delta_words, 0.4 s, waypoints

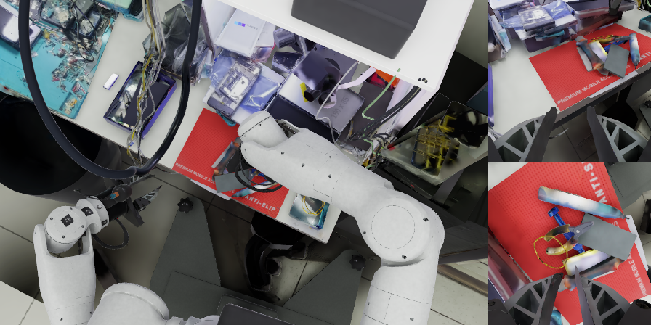R 15 1162 300, -10 99 13, -83 -1 -56, 18. L -222 1176 245, 64 56 53, 58 11 -81, 36. Camera 1261, 0 97 24, 100 0 0

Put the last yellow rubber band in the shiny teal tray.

R left 9 down 57 away 14 tipaway 1 ccw 1 tipright 1 open 1 L right 0 close 1
